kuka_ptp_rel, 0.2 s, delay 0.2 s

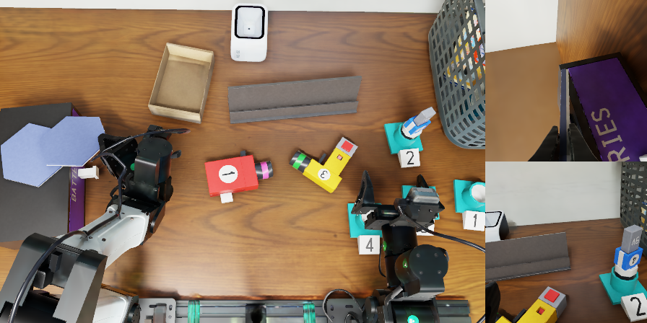R joints -1 1 0 -5 2 4, 243 -256 182, 100 -4 -8, -4 -100 -4, 98. L joints -17 86 24 28 -57 69, 336 298 131, 68 68 -29, -30 -10 -95, 7. Camera 26 34 900, 33 -2 -94, 0 -100 2

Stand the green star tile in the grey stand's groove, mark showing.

L: PTP_REL {A1 1.07, A2 -2.52, A3 7.16, A4 -12.30, A5 8.85, A6 -3.01}
L: GRIP(0.0)
